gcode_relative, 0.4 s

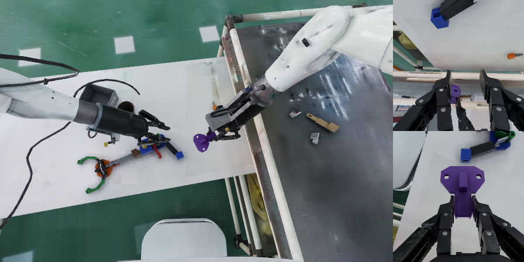R 332 -90 172, -18 40 -90, 90 44 2, 24. L 347 68 148, 0 -73 -68, 100 6 -7, 39. Camera 138 0 809, 32 -6 -95, -2 -100 5

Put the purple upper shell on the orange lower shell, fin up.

T1 G91 G1 X14.5 Y69.0 Z-40.6 A3.3 B6.2 C-19.1 S0.0
T2 G91 G1 X0.0 Y0.0 Z0.0 A0.0 B0.0 C0.0 S40.4
